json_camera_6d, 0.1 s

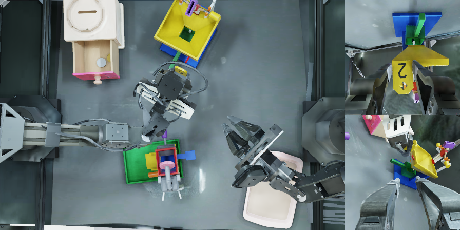R 138 20 677, -70 -65 30, 35 -67 -65, 21. L 20 -108 733, 41 -75 52, -88 -47 2, 33. Camera 876, -3 -5 -100
{"right": {"position": [0.138, 0.020, 0.677], "rotation": [-0.628, 0.347, -0.697, 0.349, -0.674, -0.651], "gripper": 0.021}, "left": {"position": [0.020, -0.108, 0.733], "rotation": [-0.229, 0.472, 0.851, -0.885, -0.466, 0.020], "gripper": 0.033}}

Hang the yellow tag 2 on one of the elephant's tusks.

{"right": {"position": [0.136, 0.026, 0.680], "rotation": [-0.649, 0.289, -0.704, 0.306, -0.748, -0.589], "gripper": 0.021}, "left": {"position": [0.021, -0.089, 0.699], "rotation": [-0.203, 0.499, 0.842, -0.896, -0.442, 0.046], "gripper": 0.000}}
